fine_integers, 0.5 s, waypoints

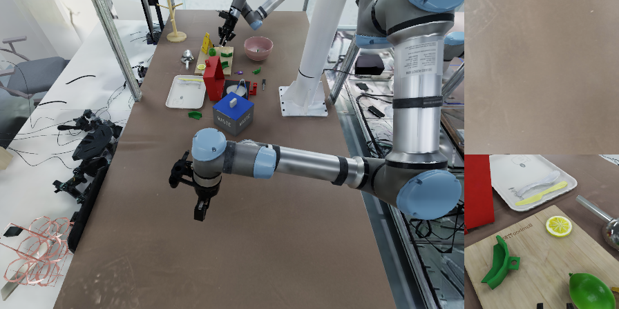R 493 -444 115, 40 49 -78, 79 -61 2, 26. L 475 804 275, 11 5 -99, -21 -97 -7, 87. Camera 377 1125 1005, 2 -58 -81, -100 -3 0
49289,-44393,11463,-24467,-12063,-8785,2603,47482,80435,27546,-30584,3333,-1657,8697

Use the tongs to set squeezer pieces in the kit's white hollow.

40012,-20880,7943,-20507,-16596,-7157,2651,47482,80436,27548,-30584,3331,-1658,8711
